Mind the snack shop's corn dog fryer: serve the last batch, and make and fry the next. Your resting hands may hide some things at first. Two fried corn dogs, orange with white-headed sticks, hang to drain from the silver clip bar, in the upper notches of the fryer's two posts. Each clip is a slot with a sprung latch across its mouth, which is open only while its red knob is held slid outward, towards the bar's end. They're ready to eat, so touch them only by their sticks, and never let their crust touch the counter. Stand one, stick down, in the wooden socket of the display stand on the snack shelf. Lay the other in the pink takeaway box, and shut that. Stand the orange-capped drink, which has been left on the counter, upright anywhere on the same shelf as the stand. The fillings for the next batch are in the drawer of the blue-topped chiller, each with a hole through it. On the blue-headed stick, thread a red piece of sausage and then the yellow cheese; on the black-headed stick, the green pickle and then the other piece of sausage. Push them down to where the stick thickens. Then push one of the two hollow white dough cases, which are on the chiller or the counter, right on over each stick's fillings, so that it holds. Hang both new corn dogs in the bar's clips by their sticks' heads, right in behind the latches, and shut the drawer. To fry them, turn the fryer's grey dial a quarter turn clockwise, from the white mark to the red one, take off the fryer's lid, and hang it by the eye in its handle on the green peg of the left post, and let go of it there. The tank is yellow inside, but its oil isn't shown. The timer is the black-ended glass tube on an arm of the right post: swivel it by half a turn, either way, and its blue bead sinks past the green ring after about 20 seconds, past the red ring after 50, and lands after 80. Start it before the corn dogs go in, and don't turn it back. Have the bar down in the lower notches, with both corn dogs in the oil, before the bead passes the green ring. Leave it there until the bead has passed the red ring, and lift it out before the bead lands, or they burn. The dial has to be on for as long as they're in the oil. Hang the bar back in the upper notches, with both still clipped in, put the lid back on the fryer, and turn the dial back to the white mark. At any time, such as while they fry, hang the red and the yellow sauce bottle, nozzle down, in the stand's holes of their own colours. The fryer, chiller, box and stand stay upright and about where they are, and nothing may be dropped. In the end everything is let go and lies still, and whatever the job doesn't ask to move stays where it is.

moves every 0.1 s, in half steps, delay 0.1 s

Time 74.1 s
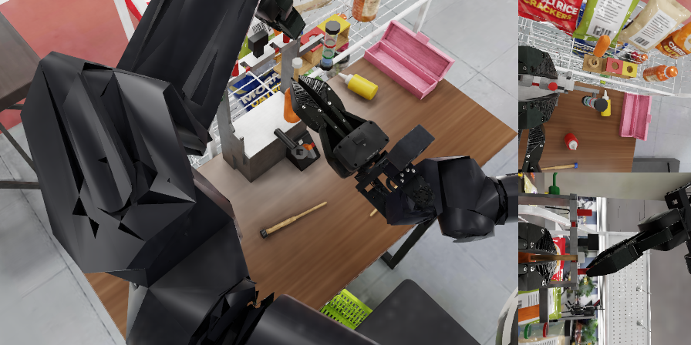C561 R514633368436476573575500566008e639634324 L512622381531587539578500437024e488564277

hold
hold
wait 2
R526494505487500487493 L490476490
R554488512473500476493 L480452480
R589482529463498469493 L466432468513492505500
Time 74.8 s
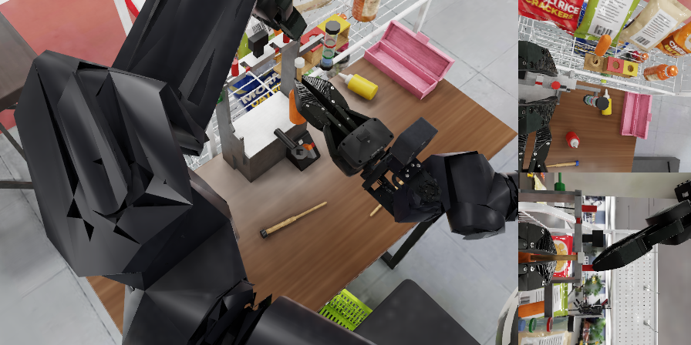C561 R517634370435486575576499565008e644632326 L511619379531587538578500437029e487564274

R608490547456500463493 L460428461524484511500
R612502565457500464493 L447474425527480508500
R602506570462500468493e572450534 L439524399523480506500
R600526583466502466493e554454535 L433568381514478501500
R595530590466502468493 L442576386510480497500
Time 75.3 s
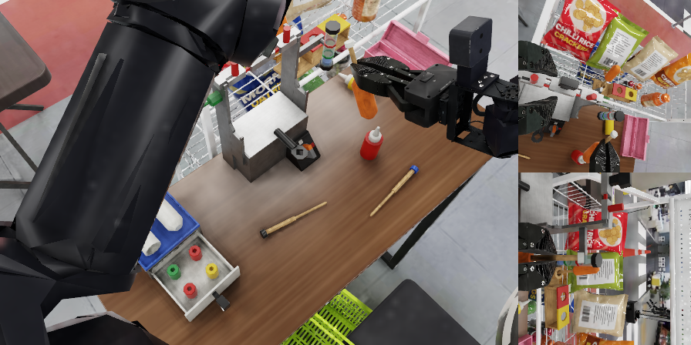C561 R542639382438538569574501567008e667621336 L498613363517580558586517451029e477571251

R589540600469502468493 L446584391507482495500e495542348
R584548604469502468493 L446590391504482495500e506522350
R577556606468504467493 L448596391499480494500
R570560606468504467493 L453600395498480493500
R558566604466502466493 L456606397496480492500
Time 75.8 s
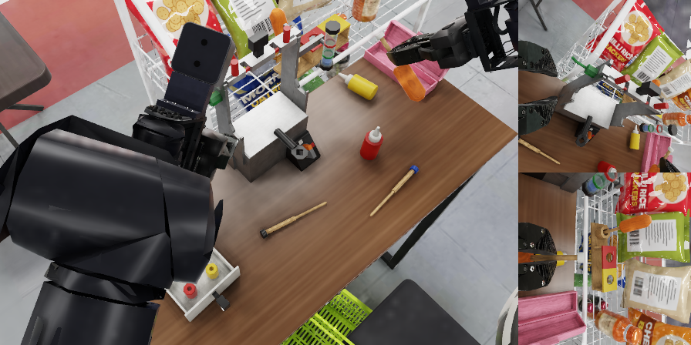C561 R563654403455574550574500567008e669608351 L484632337509575565593517467029e477580216

R549576600463500466493 L459612397493480489500
R532572589466502468493 L467618400490478487500
R519564576467502471493 L470624405489476489500
R503548551473500479493 L482620422487476487500
R502532542482502484493 L493614434486476486500
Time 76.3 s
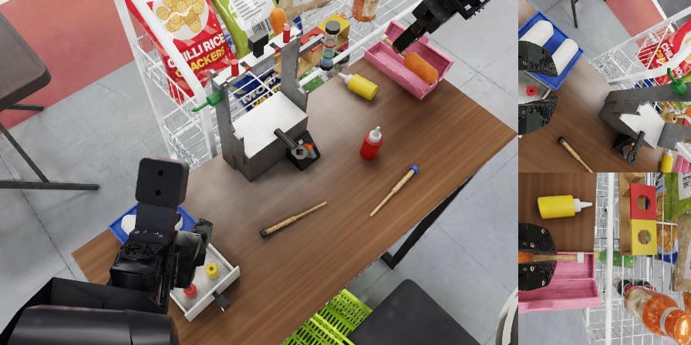C561 R573673424479595523574500567008e648600368 L474659315503578563599508486029e482577197

R496516518491500493493 L502584461490480490500
R498502503e493476512 L510564477492486491500
Re507484508 L511532493497494495500
R506502502 L505512497
hold
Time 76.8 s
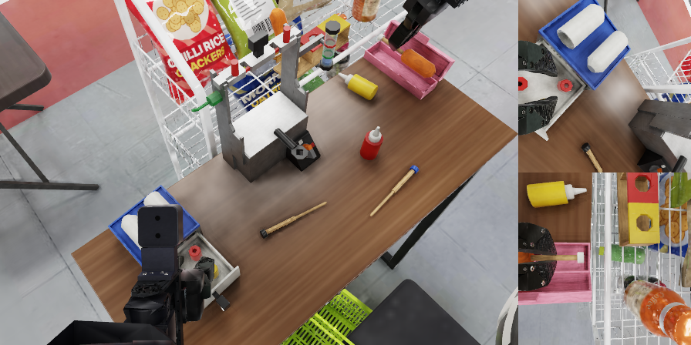C561 R573676427484597518575500566008e639594373 L474675307501582557600500498029e484581196

Le504510498
Le504510498
L506502502
hold
L498498503
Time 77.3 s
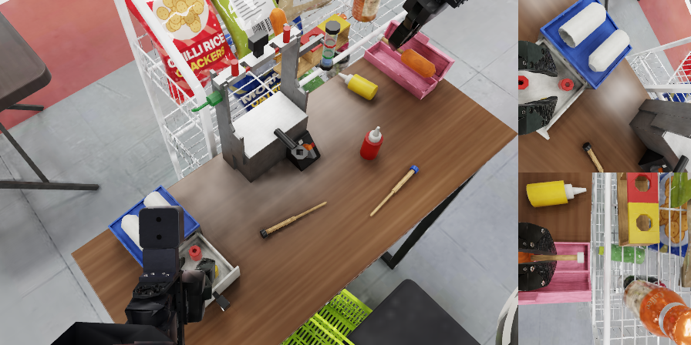C561 R573676427484597518575500567008e639594373 L474675307501582557600500498029e484582196

hold
hold
hold
hold
hold
